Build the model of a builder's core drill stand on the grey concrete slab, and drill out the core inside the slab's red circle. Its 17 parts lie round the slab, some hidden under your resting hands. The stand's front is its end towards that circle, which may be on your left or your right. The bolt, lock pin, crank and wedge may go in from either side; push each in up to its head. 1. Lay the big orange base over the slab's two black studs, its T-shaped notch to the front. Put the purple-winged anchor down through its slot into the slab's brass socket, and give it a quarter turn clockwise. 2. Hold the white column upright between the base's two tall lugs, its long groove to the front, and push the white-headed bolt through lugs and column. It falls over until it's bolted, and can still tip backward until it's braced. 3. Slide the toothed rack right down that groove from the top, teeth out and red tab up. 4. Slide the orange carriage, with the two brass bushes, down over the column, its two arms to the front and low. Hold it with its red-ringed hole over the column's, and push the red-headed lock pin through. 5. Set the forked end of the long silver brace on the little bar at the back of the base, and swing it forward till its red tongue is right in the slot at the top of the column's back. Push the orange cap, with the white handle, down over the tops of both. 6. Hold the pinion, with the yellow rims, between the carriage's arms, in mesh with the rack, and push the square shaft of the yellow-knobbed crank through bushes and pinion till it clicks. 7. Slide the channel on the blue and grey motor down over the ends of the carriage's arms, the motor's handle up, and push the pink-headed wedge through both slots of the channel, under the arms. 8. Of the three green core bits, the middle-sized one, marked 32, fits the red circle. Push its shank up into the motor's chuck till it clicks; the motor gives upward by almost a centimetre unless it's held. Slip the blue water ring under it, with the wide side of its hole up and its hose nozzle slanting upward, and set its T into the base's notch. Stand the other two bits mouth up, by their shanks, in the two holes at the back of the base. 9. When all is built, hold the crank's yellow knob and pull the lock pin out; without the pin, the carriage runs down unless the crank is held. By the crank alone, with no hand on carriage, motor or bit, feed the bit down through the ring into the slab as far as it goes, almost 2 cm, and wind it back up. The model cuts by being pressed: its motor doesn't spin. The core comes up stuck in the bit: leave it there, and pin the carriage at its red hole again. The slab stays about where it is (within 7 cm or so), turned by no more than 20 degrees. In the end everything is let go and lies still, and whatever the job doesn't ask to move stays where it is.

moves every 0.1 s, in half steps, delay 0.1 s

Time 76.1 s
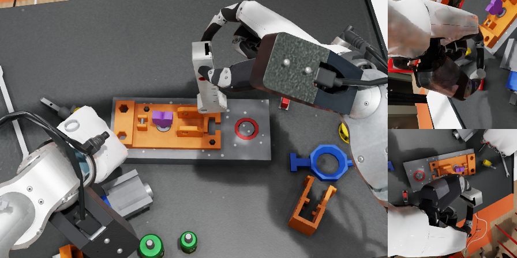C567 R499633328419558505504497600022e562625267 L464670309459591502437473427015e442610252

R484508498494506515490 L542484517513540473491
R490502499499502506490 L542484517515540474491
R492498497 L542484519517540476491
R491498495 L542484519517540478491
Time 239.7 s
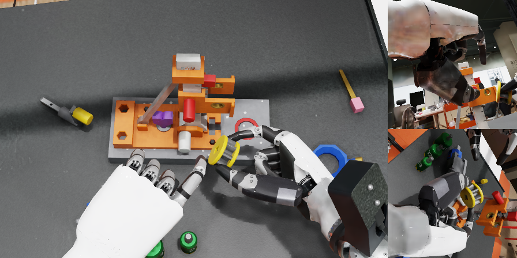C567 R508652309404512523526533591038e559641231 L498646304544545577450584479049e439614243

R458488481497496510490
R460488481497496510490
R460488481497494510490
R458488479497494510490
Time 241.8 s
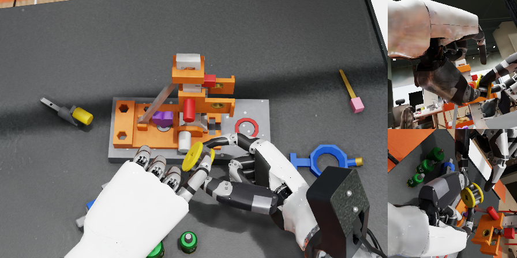C567 R501650306403507523524538590038e556641230 L500649307545546577450584479049e441617245

L502508516
L504508515
L506508515
L506508515
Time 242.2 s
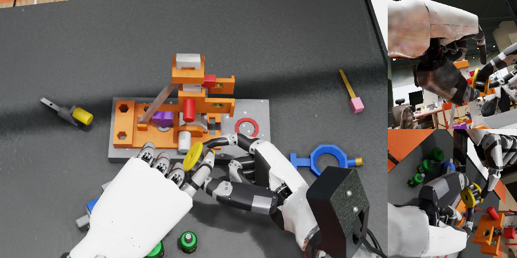C567 R501650306403507523524538589038e556641230 L501651308545546577450584479049e443618246

L504508517
L504506515
L500502512
L501498508
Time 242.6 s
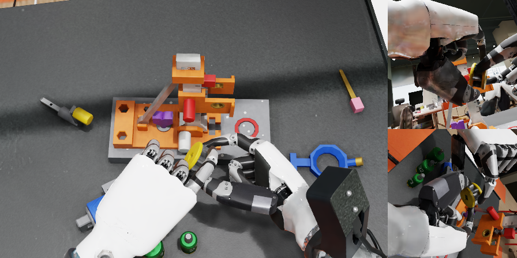C567 R501650306403507523524538589038e556641230 L501653310544546577450584479049e444620247

L499496508500500498496
L501496506
L501496506
L499496506
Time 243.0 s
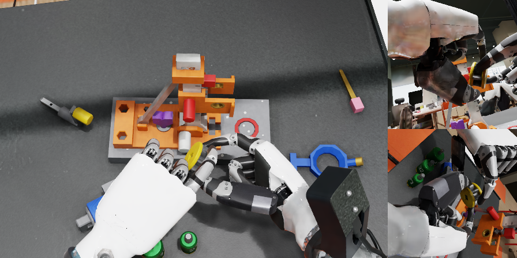C567 R501650306403507523524538589038e556641230 L501652310545546577450584479049e444620247

L499498504
hold
L500498502500500500460
L500498500500500500460
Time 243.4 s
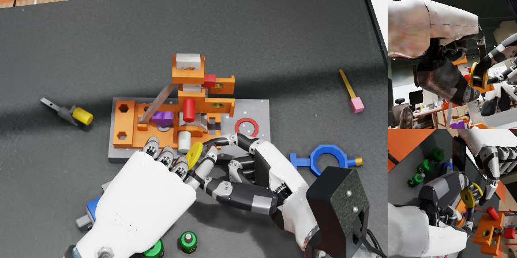C567 R501650306403507523523538589038e556641230 L501652310545545577450584479037e444620247

L500500500500500500468
L500500500500500500468
L500500500500500500468
hold
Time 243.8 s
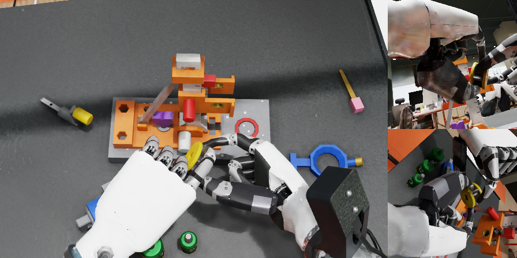C567 R501650306403506523523538589038e556641230 L501652311545545577450584479037e444620247

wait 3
R500500500500500500521
R500500500500500500521
R500500500500500500516
R500500500500500500505
hold
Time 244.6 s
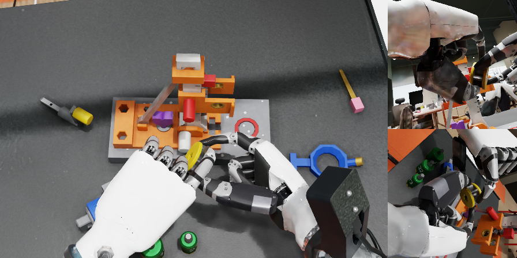C567 R501650306403506523523538590046e556641230 L501652311545546577450584479037e444620247

hold
R508496499
R514492498
R522484499
R532482500
R536480499
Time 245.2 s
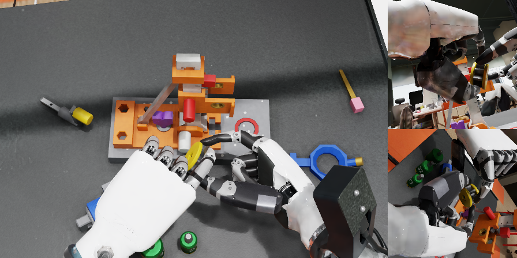C567 R504647306403506522522537590046e557641230 L501652311545546577450584479037e444620247

R537480497
R537482497504496497500
R537484495511490495500
R541486495521484493496
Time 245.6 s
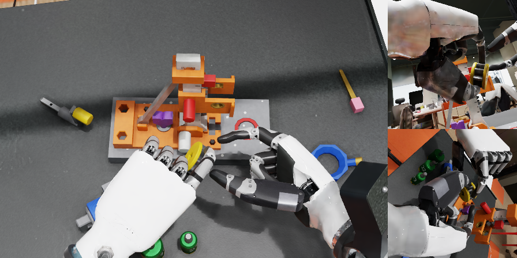C567 R509644305402507519520535592046e561640230 L501652311545546577450584479037e444619247

R545484498527482493500
R548484502534478490494 L510482485490512499490
R550480504535478490495 L518464472480524497490
R549476510536476488495 L527462461472534496490
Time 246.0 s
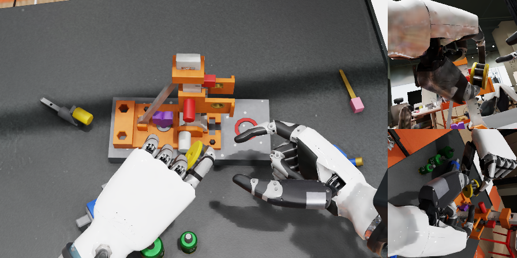C567 R514641303401510505507517598044e567638232 L501648310548547574449584479037e443616248

R549476512536476488500 L536476454469538494490
R544474516534476486500 L539492465468540496490
R544474518532476484500 L537496478472540496490
R540474517530476484500 L537502495474542497490
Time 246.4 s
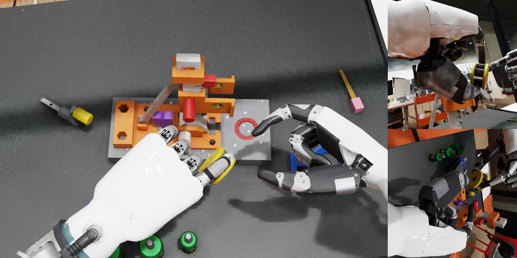C567 R520638303402519489488497599041e571635240 L510643305565554553447583481037e441608251

R538474517526476483500 L533504506476540499490
R529482514517486490500 L517504508482524500490
R525484513513488492500 L511502511486516500490
R519484510511490493500 L510498513490512499490
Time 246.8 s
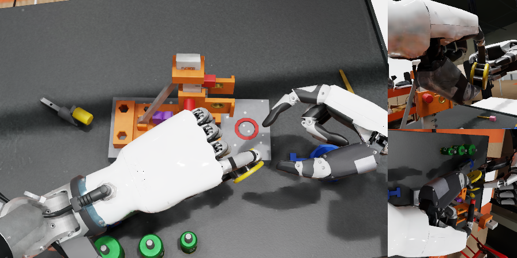C567 R523636303407529478473487595041e573631249 L516644306574558534444581483037e446607258

R519482512511490493500 L514494516492512499490
R517486510509492493500 L508494517492508499490
R515488510509494495500 L506496515492504499490
R509488505509492495500 L502496512
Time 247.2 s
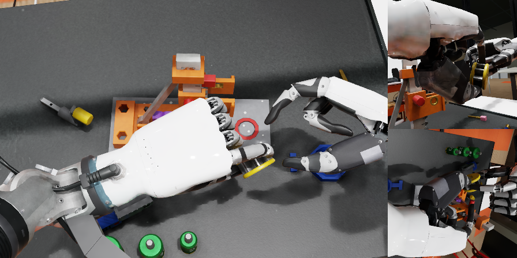C567 R524635303411535472464483592041e573629253 L520643307577559525443581485037e450607262

R504488501509490493500 L497498510
R500490500509486491500 L495498507
R502490500507490493500 L495498507
R505494505505496495500 L495498507
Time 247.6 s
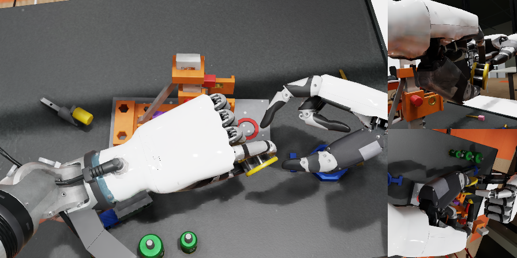C567 R522635302415540465455481587041e573628256 L520643307577559524443581485037e451607262

R509494507 L495498507
R511492509 L497498508
R511490509 L497498506
R511490511 L498500504
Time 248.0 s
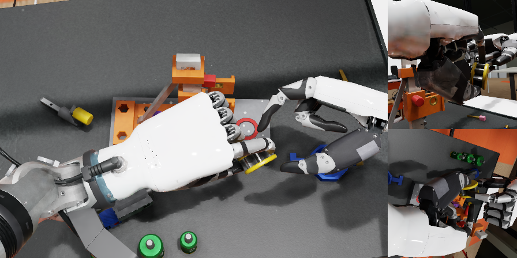C567 R522635301416541464453481586041e573627257 L519643308577559525444581484037e451607262

R511490511
R509490509
R507492507
R503494504
